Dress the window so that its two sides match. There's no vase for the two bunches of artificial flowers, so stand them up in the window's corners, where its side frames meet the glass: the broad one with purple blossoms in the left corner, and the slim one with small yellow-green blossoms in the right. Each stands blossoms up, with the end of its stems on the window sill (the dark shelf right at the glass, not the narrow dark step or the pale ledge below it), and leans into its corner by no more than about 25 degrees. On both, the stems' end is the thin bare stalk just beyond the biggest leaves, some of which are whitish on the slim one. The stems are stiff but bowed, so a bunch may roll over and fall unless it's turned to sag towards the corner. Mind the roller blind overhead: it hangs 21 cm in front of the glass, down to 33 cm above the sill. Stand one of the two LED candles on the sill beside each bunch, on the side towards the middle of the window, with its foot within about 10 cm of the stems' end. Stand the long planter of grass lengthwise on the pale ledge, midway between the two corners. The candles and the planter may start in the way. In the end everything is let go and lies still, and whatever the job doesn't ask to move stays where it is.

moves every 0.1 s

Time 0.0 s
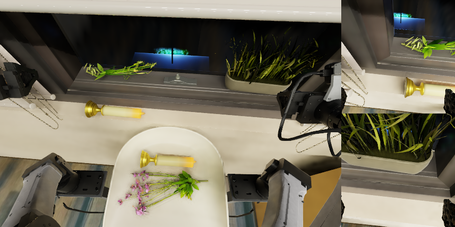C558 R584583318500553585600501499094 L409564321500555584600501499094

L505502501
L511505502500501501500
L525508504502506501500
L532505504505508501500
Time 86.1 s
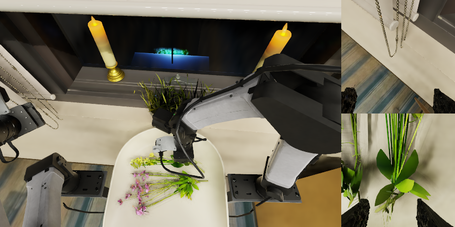C558 R511650297500599487497513599047 L395597307461572558582499557074

L502502498
hold
hold
hold
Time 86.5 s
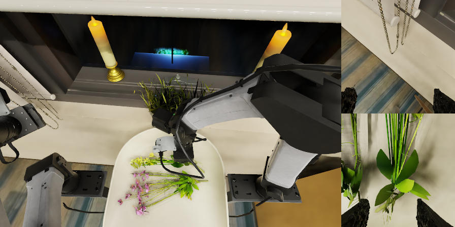C558 R511650297500599487497513599047 L395597306461573556582499557074

hold
R498509498
R495518497501500501500
R494527496
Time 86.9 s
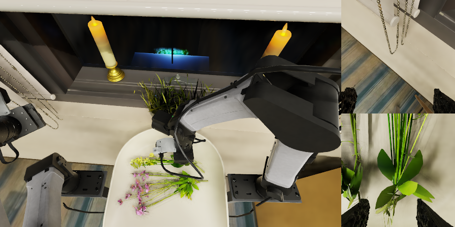C558 R511653296502599486496514599047 L395597306461573557582500557074

R493529497502501503500
R495528498502502504500
R496525499502502504500
R496519500502502504500
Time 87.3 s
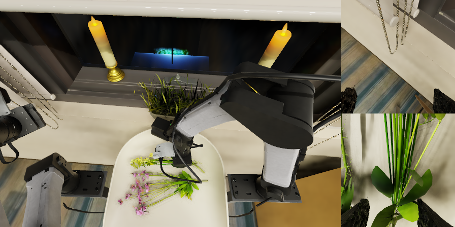C558 R510660295502599487496514599047 L396597306461573557583500556074

R495516500502502504500
R497514499502502503500
R498514498
R500514497
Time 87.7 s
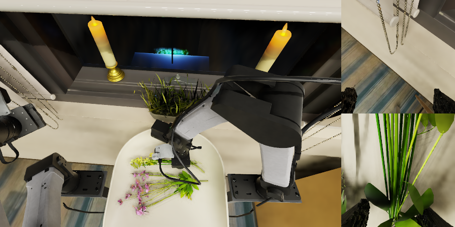C558 R509664295500599488496512599047 L396597306461573557583500556074

R501514498
R501514498
R501511499
R501508499
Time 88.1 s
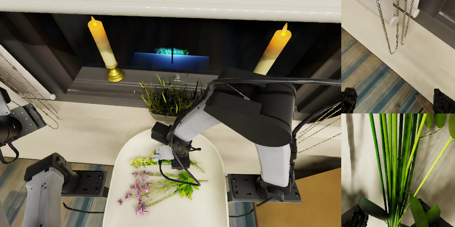C558 R509666295500599488496512599047 L396597306461573557583500556074

R501505499
R502505498
R502505498
R502504499500501501495
